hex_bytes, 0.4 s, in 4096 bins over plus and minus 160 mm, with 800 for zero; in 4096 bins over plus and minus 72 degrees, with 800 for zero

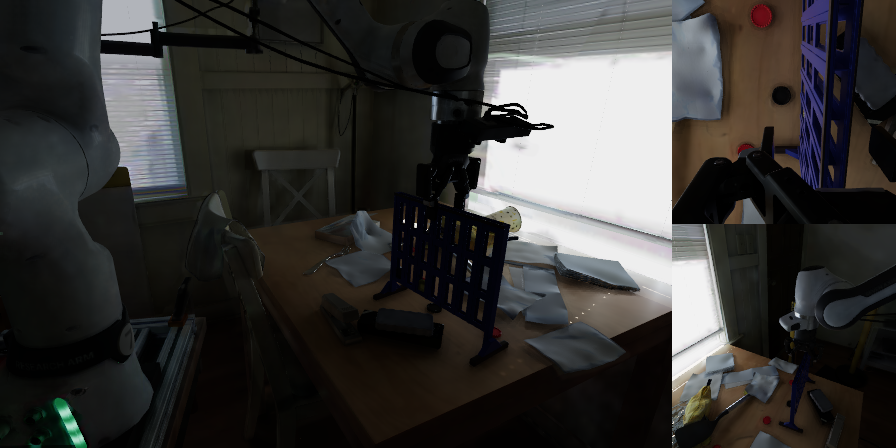R 206 216 685, 1 100 -1, -84 1 -55, 71. Camera 448, 0 33 94, 100 0 0

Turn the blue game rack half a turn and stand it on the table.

8067FE52A802800805000
